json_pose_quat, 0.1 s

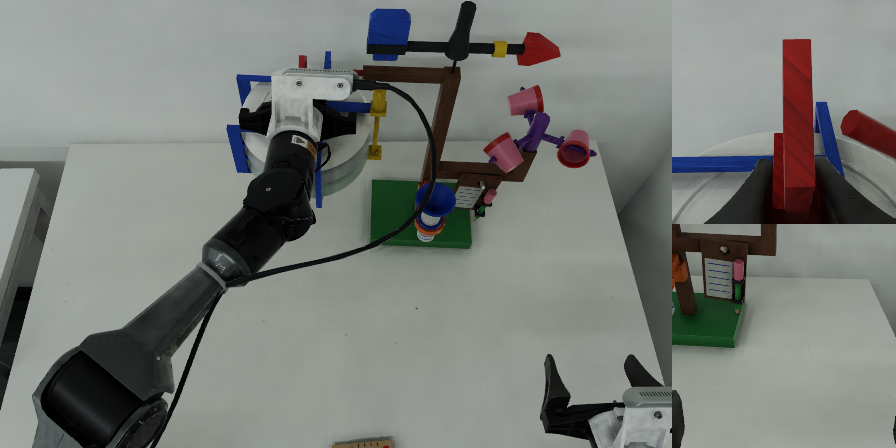R 190 -296 212, 94 -2 -34, -1 -100 2, 87. L 534 45 314, 96 -6 -25, -7 -100 0, 14. Camera -12 5 912, 50 0 -87, 0 -100 0
{"right": {"position": [0.190, -0.296, 0.212], "rotation": [0.014, 0.817, 0.001, 0.576], "gripper": 0.087}, "left": {"position": [0.534, 0.045, 0.314], "rotation": [0.020, 0.792, -0.027, 0.610], "gripper": 0.014}}

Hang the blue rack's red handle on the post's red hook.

{"right": {"gripper": 0.088}, "left": {"position": [0.533, 0.039, 0.314], "rotation": [0.020, 0.792, -0.021, 0.610], "gripper": 0.000}}
